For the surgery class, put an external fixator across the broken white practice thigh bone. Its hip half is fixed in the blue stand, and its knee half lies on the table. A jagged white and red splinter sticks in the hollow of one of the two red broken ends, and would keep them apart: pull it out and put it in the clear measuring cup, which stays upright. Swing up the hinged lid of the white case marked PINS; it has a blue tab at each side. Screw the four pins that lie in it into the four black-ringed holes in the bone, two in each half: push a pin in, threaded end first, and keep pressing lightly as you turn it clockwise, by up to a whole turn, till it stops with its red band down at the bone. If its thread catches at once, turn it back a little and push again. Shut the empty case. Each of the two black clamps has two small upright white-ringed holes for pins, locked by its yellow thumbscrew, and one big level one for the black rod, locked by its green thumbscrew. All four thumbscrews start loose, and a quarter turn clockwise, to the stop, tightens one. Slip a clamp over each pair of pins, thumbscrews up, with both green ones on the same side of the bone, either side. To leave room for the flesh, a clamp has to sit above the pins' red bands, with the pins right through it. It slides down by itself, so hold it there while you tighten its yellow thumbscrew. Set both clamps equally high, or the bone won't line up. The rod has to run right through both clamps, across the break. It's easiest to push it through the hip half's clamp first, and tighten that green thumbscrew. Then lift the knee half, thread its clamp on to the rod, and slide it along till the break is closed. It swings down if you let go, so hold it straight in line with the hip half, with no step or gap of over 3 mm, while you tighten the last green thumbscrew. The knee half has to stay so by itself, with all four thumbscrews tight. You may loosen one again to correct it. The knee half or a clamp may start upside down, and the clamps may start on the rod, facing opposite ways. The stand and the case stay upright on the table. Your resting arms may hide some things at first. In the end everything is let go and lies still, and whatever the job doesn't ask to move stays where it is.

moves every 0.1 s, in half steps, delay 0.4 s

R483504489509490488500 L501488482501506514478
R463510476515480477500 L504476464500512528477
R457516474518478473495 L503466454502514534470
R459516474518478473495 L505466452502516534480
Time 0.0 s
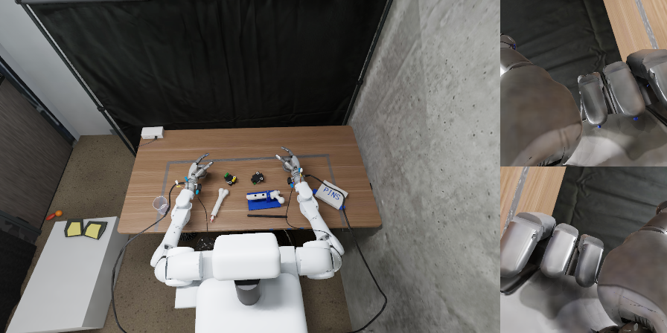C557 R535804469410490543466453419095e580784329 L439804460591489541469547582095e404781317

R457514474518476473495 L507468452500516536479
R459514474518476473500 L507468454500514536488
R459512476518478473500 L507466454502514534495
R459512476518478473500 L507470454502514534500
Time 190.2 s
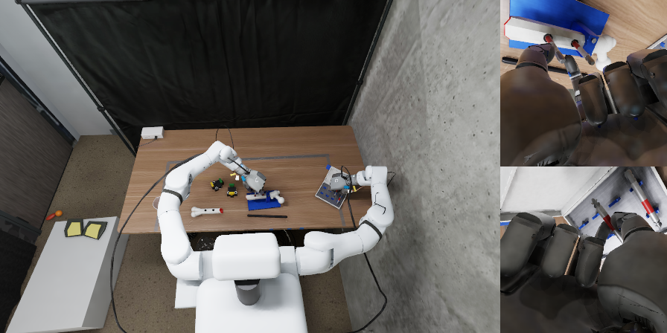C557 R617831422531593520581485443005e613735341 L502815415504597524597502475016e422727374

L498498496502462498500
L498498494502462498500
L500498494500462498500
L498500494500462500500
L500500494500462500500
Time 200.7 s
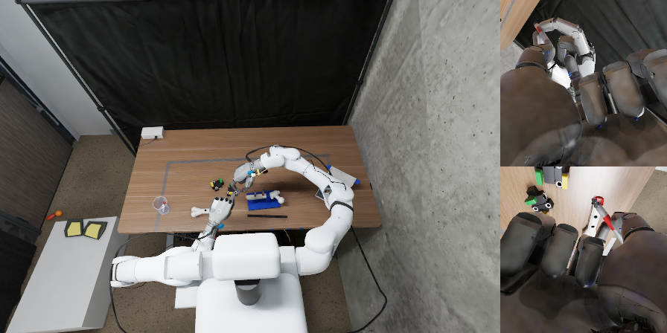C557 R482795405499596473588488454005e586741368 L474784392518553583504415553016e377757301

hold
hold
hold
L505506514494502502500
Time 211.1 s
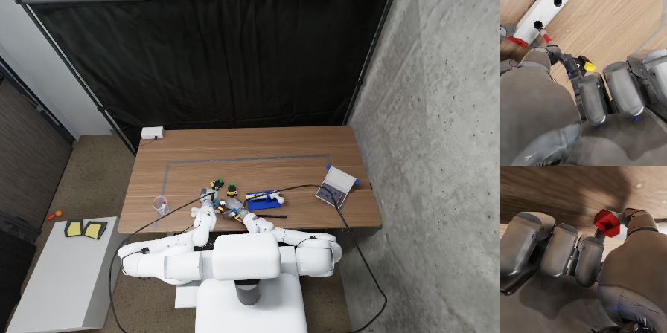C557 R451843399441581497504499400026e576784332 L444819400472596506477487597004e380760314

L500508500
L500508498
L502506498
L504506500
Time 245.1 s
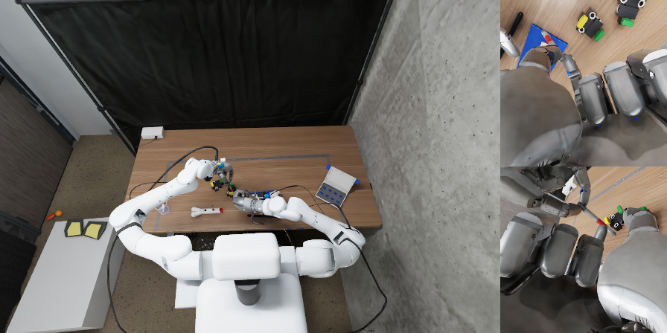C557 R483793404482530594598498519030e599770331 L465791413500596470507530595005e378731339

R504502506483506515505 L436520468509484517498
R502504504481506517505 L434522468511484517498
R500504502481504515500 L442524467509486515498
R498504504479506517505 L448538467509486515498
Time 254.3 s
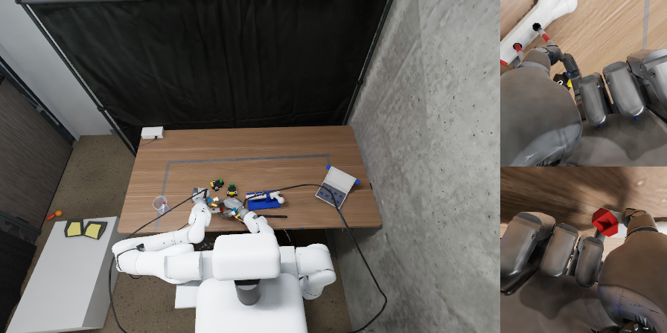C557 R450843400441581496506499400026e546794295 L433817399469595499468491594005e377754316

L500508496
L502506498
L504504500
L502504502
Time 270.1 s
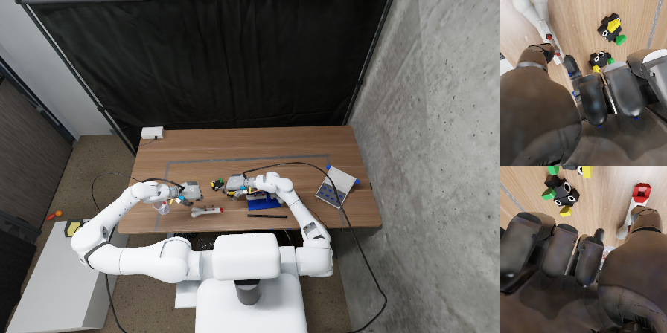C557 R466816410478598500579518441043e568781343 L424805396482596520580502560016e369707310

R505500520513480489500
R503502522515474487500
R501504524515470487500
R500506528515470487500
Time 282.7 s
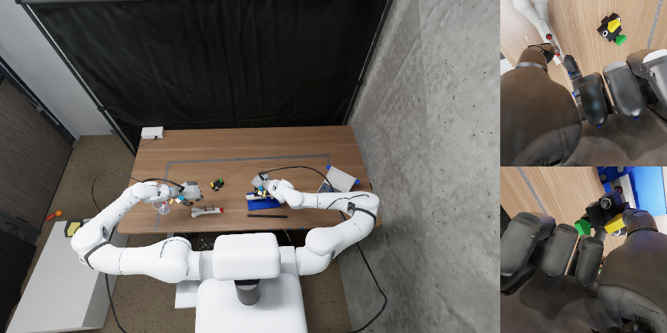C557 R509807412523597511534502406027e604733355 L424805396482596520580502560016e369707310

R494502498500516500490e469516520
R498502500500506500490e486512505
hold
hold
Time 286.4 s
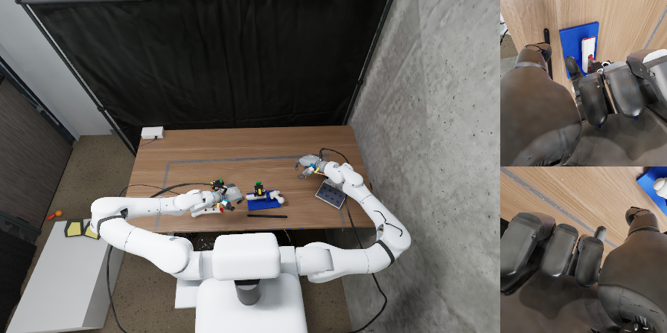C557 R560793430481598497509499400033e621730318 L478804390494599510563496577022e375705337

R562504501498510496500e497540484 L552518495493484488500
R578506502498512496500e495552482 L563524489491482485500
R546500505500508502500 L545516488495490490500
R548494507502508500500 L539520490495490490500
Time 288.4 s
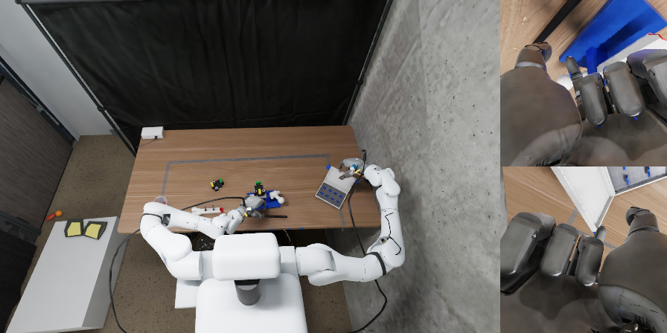C557 R618798431490599495478493403033e619745312 L513828392532595499513497599022e398751352

R560514509498510496500 L504502500
R570516508498514496500
R546510509500510496500
R536512510500506496500
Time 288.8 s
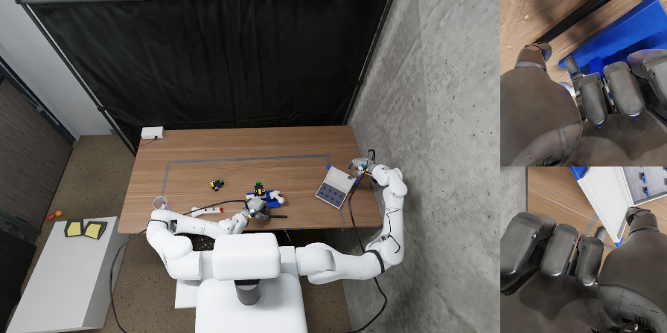C557 R630799432492600495472492404033e618745315 L518834392538593498504500600022e402760349

R534514510498506496500e493510526
R534514510498506498500e491510526
R519508513502506500500
R519506511
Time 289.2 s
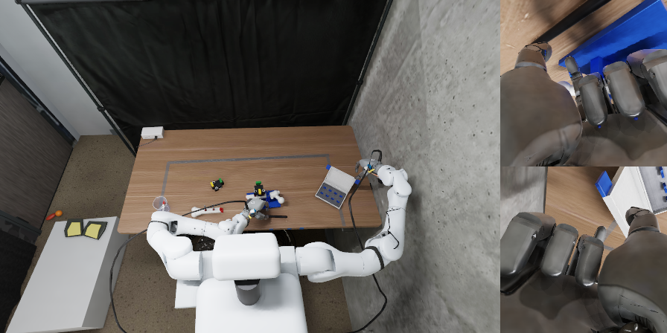C557 R640802433494600494465492407033e618745319 L518834392538593498504500600022e402761348

R516508507500504498500
R514508505
R512506507
R512506507500502500500
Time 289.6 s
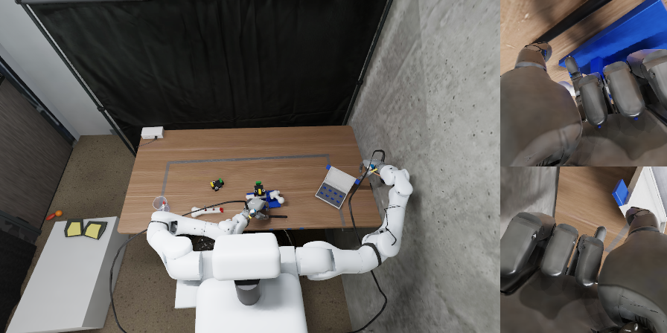C557 R646805434495600493461492408033e617746322 L518834392538592498504500600022e402761348

R512506507500504500500
R508504504
R504502504
hold
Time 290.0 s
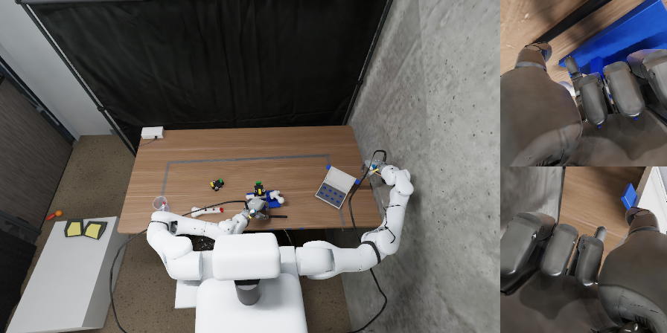C557 R649806435496600493459492409033e616745324 L518834392538592498504500600022e402761348

hold
hold
hold
hold
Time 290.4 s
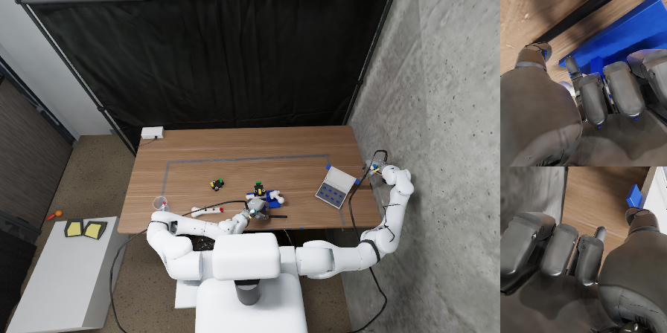C557 R650806435496600493458492410033e616745325 L518834392538592498504500600022e402761348

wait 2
R496526492 L502518500498502502500
R491552481 L502536500
R488568471498498498500 L500540498500502500495
R488566471 L498538496500502500495
R484534469500500498500 L498534496
R480508467504500498500 L500528498
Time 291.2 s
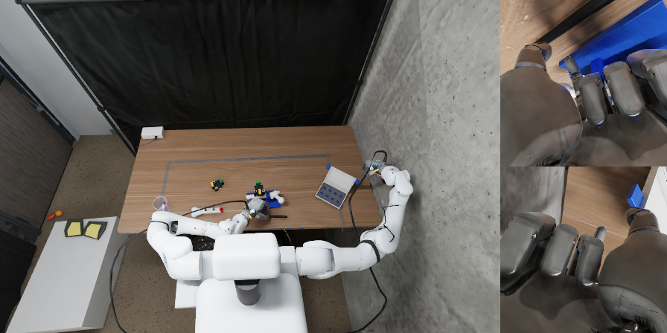C557 R649811434496600494458493409033e616747323 L519837393538593498505501600022e402761348

R478488465506500496500 L500516498
R478488461506500496500 L500508498
R474490459506498496500 L500502498500500500482
R474494457506498496500 L500502498500500500482
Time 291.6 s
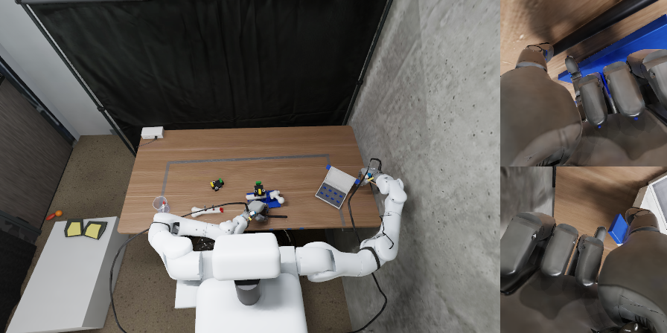C557 R646818429497600495459494409033e616751315 L518843393538593497506501600020e403763347

R474498457506500496500 L500502498500500500494
R474502457508500496500 L500502498500500500494
R470506454508500496500 L500502498500500500494
R469510452508500496500
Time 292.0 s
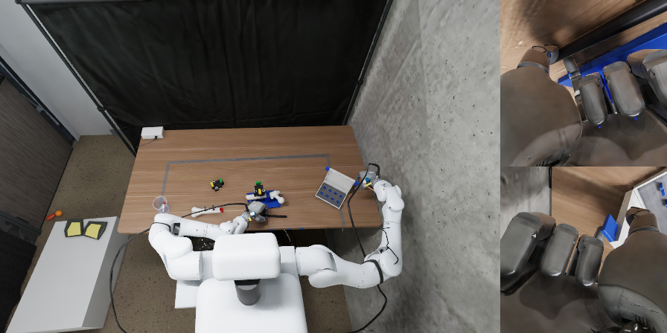C557 R642816422500600500459500409033e617753302 L518844393538593497506501600010e404764347

R465518448510500497500
R463526444510500497500
R463536444510500497500 L500494498
R467542448510500497500 L500484498
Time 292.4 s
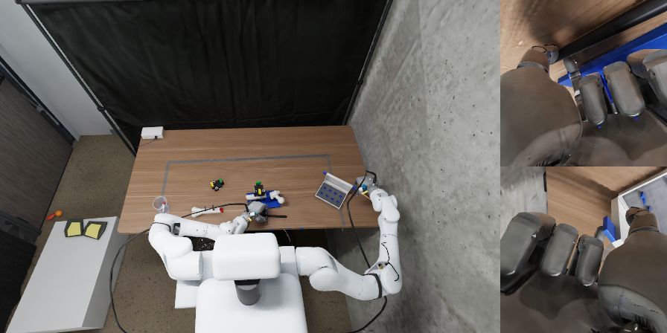C557 R636817415503600506459507409033e614757289 L518844393538593497506500600010e404764347

R472546456508500496500 L498470498
R476546465506500496500 L498462502
R479538473506500498500 L498462502
R485522483 L500474504
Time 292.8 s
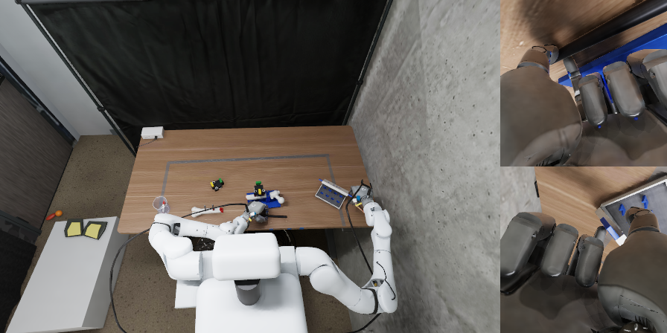C557 R630822405507599515459516410033e608762276 L518844392537593497506501600010e404763347

R491520489 L500478506
R492518494502500498500 L498478504
R492522492504500498500 L498476504
R495520490 L500478504
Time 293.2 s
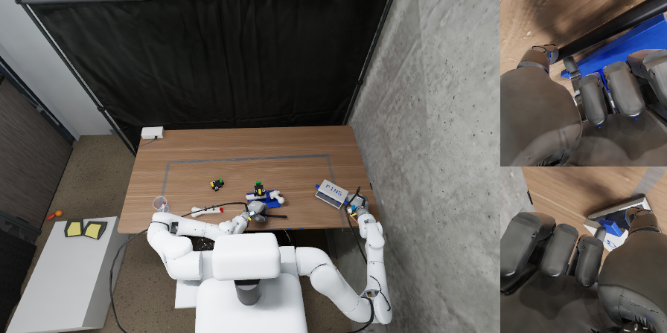C557 R627830400508598518459520411033e603764269 L518839391537593497506501600010e402761348

R497518490e500496494 L500480504
R496516492502500498500 L500480504
R496518492 L498480506
R496518492 L498482506
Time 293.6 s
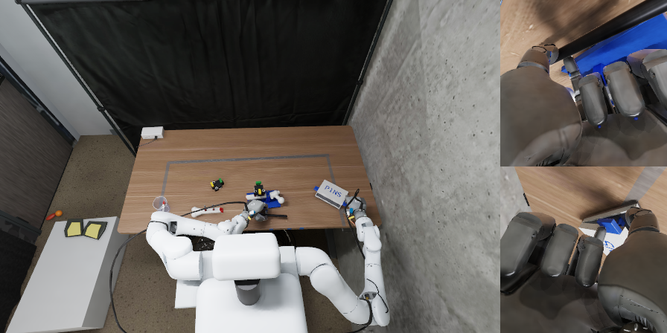C557 R626832399509597521460523411033e602765268 L517836390537593497506501600010e401760348

R498510494 L500488506
R500504496 L502492506
L500494506
L500494506
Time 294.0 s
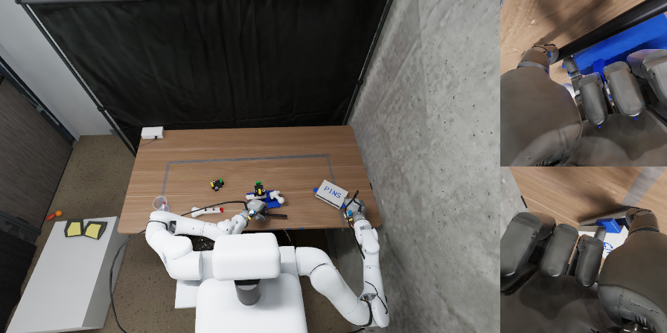C557 R625835398510597522460524412033e601765267 L517834390537593497506501600010e401759348

L502494506
L502494504
L500496502
hold
hold
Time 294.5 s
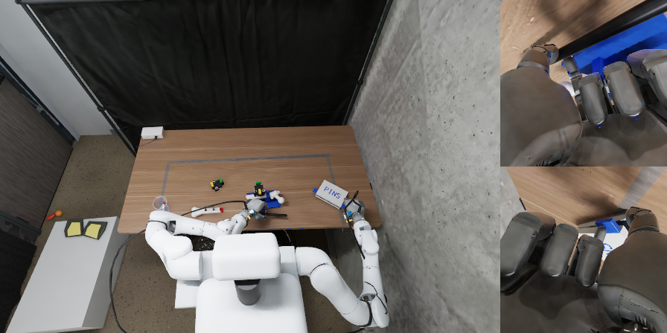C557 R625836398510597522460524412033e601765267 L517833391537593497506501600010e400759348

hold
R500504500
R498508500502500500500
R498512498
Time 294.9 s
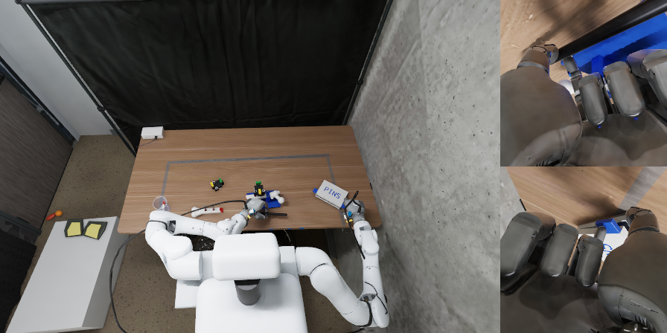C557 R625836398510597522460524412033e601765267 L517833391538593497506501600010e400759348

R498514496
R500512498502500500500
R498512498
R498510498
R500500500
hold
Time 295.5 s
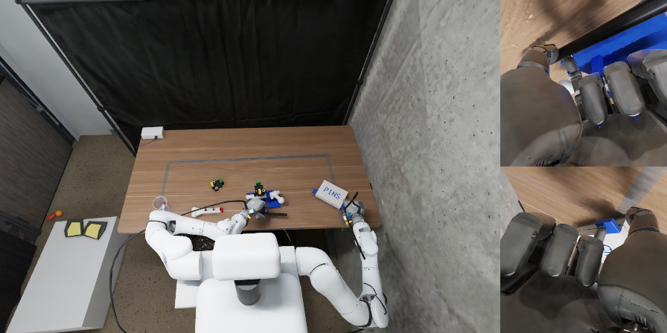C557 R625838397510597523460526412033e601766266 L517833391538593497506501600010e400759348

hold
hold
hold
hold
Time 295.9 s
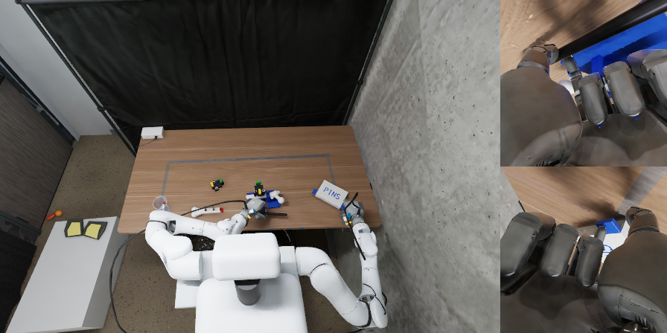C557 R625838397510597524460526412033e600766266 L517833391538593497506501600010e400759348

hold
R498482502502498500500 L474486499500498500494
R494462502502496500500 L448474499
R494446506502494498500 L432468500500496500494
R498460506 L456478500
R489470509504490500500 L456476500500496500494
R475474513506482502500 L446470497
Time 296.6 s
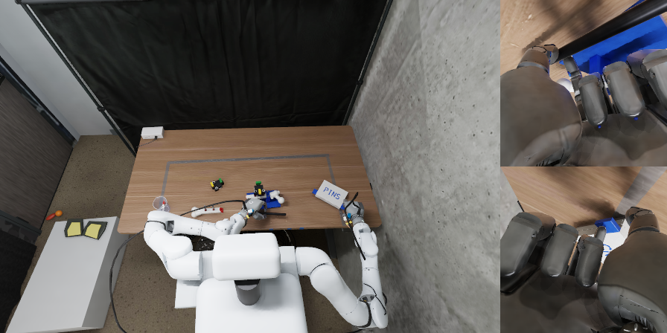C557 R624836397509597524461525412033e601765266 L512830391538593497505501600010e397757347

R475470517506478500500 L432468500502496500494
R489480509504488498500 L456480500
R485480511504486498500 L456480500500496500494
R471476514506478500500 L446472501
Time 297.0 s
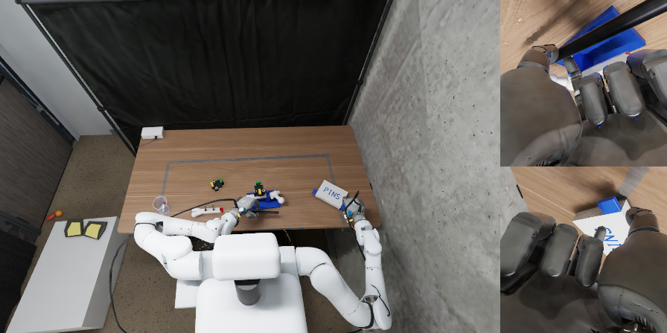C557 R620829399506596527470527409033e603762266 L500824391538592499502501600010e387749341

R467470520508474500500 L432468506500494500494
R471468520508474500505 L431472518500492500494
R469468520508474500505 L434476526500494500494
R471468520506476500500 L436478533502494500494
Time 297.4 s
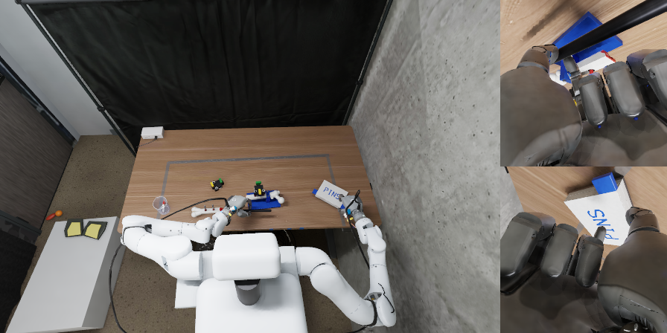C557 R615825401503595530480530407033e606760268 L492820391538592500500500600010e380743335

R469470520506476500500 L439484545502492500494
R467470522506474500500 L443492555502492500494
R465474520506474500500 L447492561502492500494
R455472524506470498505 L460498566502492500494
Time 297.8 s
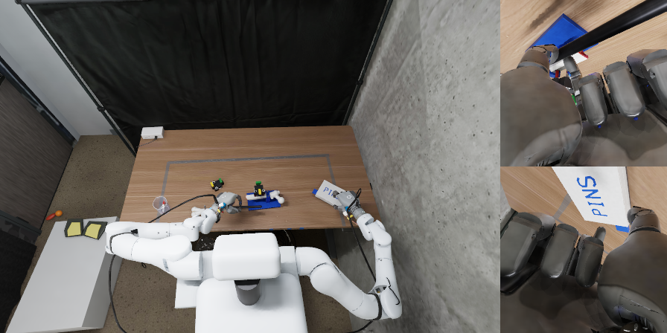C557 R608820404497594533497533406036e611756274 L480814395539592501496501600010e373735326

R445468525508464498505 L474502571502494500494
R463476520506476498500 L489502547
R463478518504478496500 L500506544
R445478517504472494500 L507514548
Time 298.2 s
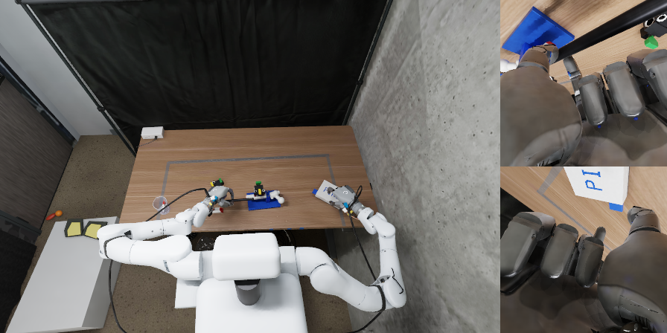C557 R600815407490593536515537408038e615753282 L470814405539592503491501600010e371731323

R451476519504474494500 L506510544
R451476519504474494500 L501502522
R443478519504470492500 L500500506
R451478517504476494500
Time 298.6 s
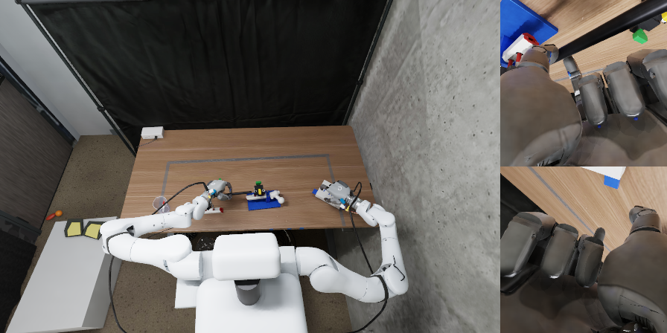C557 R591810410485592536534539414040e618750292 L470815414539592504490500599010e373732327

R449478517502476492500
R439478517502470492500
R449476517504474494500e495504552
R451476519504474492500e489516551
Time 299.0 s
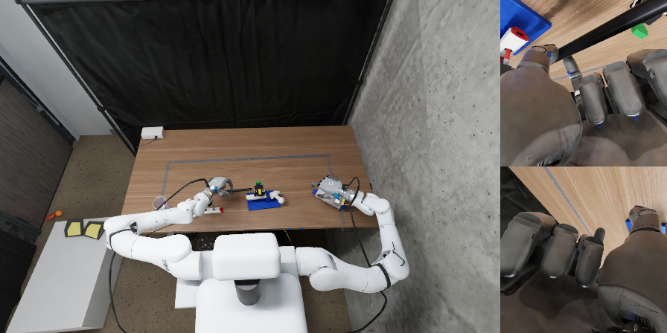C557 R581806413483592536550539423040e620745302 L470815417539592504490500599010e374732330

R437470525506472494500
R445466525508476496500
R445468521506474494500
R435470520504468492500
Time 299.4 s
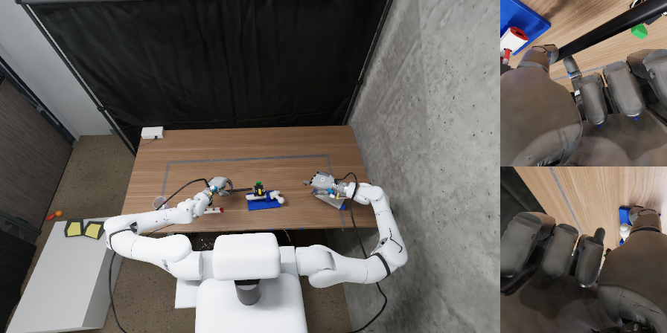C557 R571805414482593532566535433040e619743312 L470815417539592504490500599010e374732330

R443468523506476496500
R441464525506476496500
R435472520504470492500e476486577
R441470519504476498500e482478563
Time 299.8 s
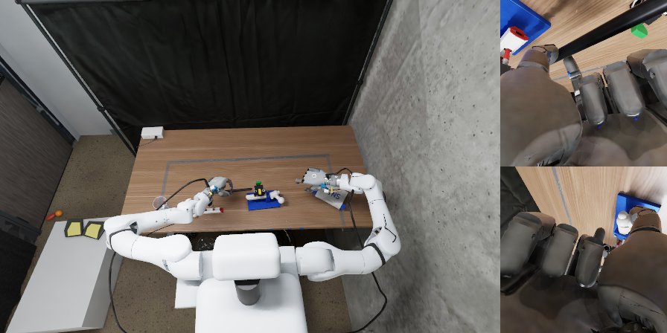C557 R560801417482593531579533448040e617744324 L470815417539592504490500599010e374732331

R443474521504476494500 Le502492508
R437486517503474488500 Le502490508
R435480514504478496500
R439484515504480494500e477474551
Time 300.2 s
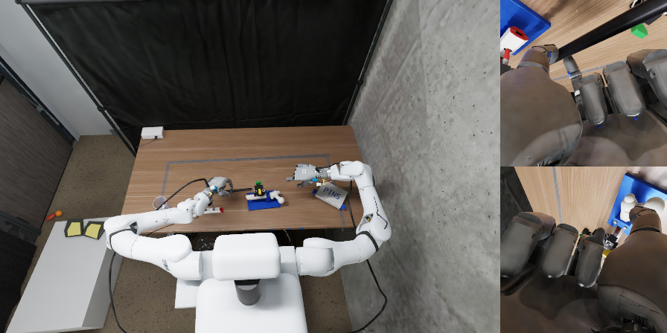C557 R549796421479593530588531463040e612744337 L470815417539592504490500599010e374732331

R433496510503478488500e471468560
R441496509503482488500
R439500509503482488500
R433506508501482486500
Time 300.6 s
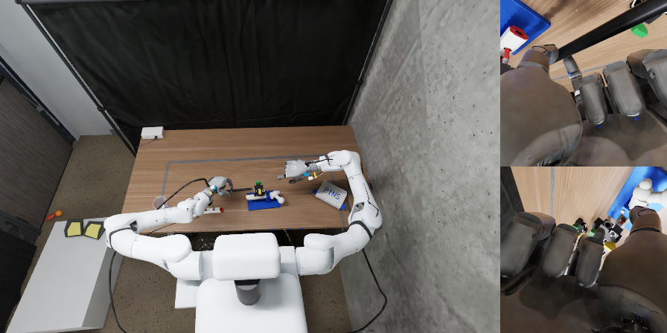C557 R539795423482594528594525477040e606742348 L470815417539592504490500599010e374731331

R436502504501484490500
R442502507501484488500
R444508507501484488500e455466550
R442506505501482488500
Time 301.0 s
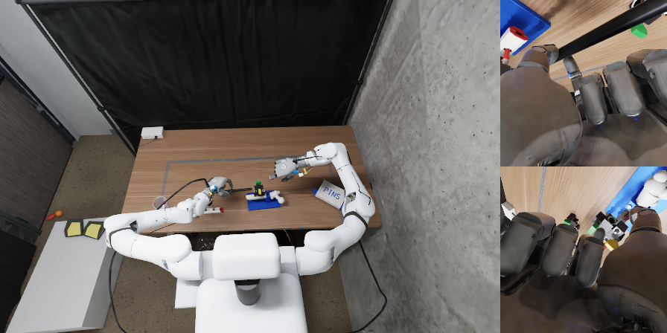C557 R527796424487595527598516489040e600738357 L470815417539592504490500599009e374731331

R468502504500490492500
R470498502500492496500
R472502504500492494500e479470521 Le502492508
R468502500500492494500e477466523 Le502490508
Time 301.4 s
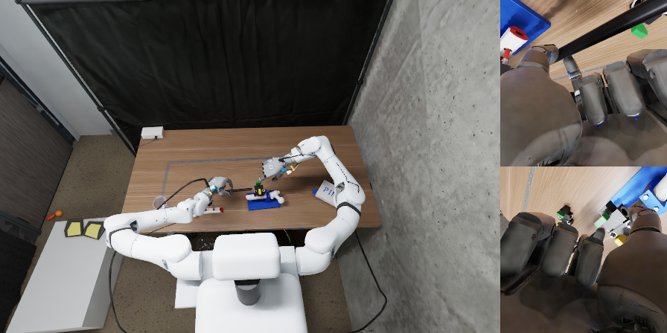C557 R517798425492596526600508500040e592734366 L470815417539592504490500599009e374731332

R480502505502494494500
R486504505502494496500
R482502503500494498500
R480500501500496498500e485470513
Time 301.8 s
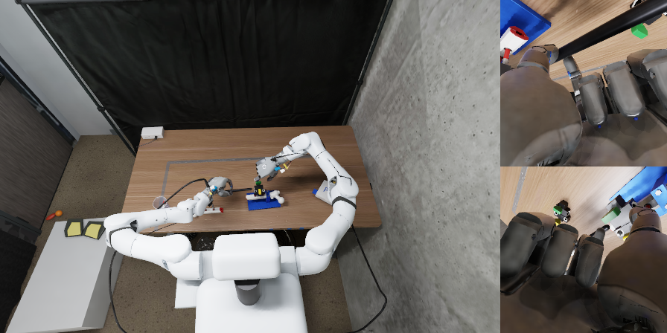C557 R511798425494596526600505505040e587731371 L470815417539592504490500599009e374730332

R480500501500496498500e485464513
R492502504500496494500
R496500502
R496498502
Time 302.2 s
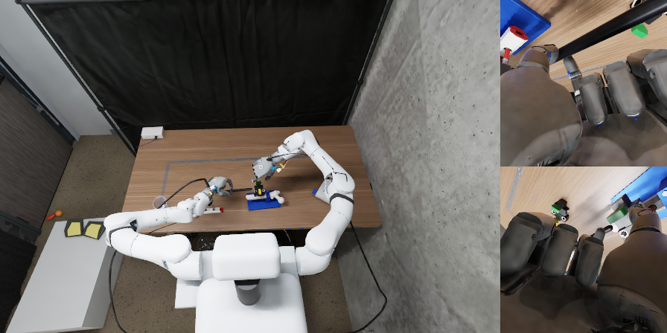C557 R507799426495596526600503509040e583727373 L470815417539592504490500599009e374730332

hold
hold
hold
hold
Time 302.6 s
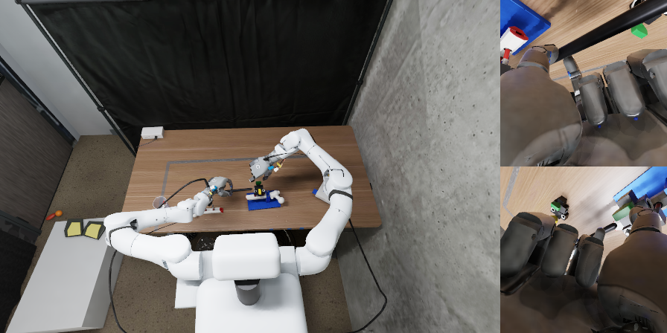C557 R506799426497596526600500510040e581724375 L470815417539592504490500599009e374730333

hold
hold
hold
L504504502
L506506502
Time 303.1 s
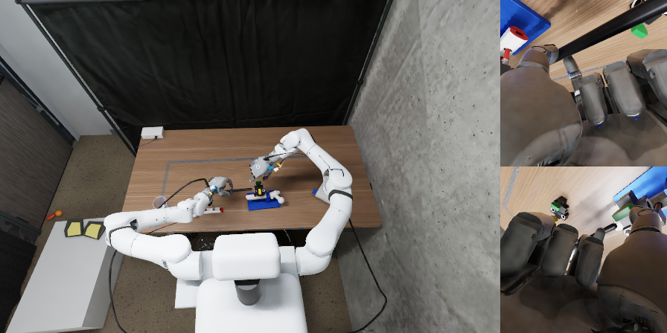C557 R506799426497596526599501510040e581724375 L470815417539592504490500599009e374730333

L506508502
L504510504502502500494
L506506504
L508504500
L510502501
L512500501
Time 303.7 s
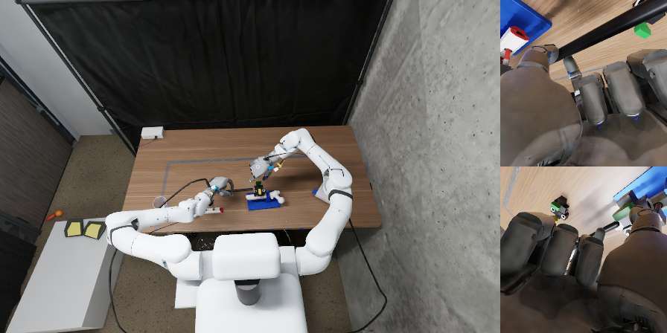C557 R506799426497596526599501510040e581724375 L471816418539592505491499600009e375730334

L512498503
L512500501
L514500501
L514500501
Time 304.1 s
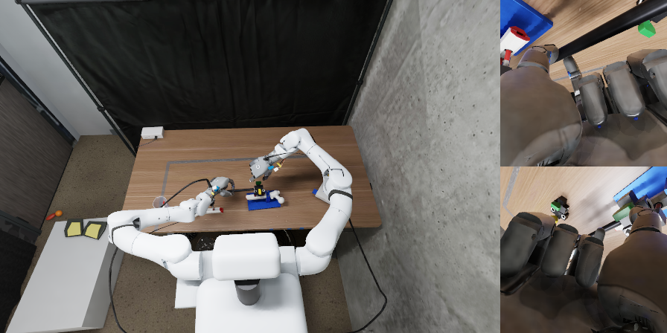C557 R506799426497596526599501510040e581724375 L473817418539592505491499600009e376731335

L516500501
L516500501
L514500501
L512500501
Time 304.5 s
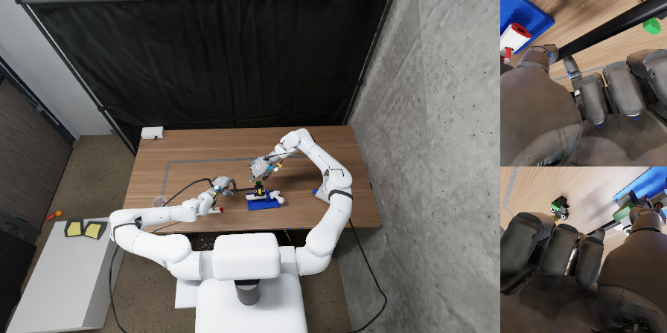C557 R506799426497596526599501510040e581724375 L475817419539592505491499600009e377732337

L514500501
L512500501
L514500501
L514500501
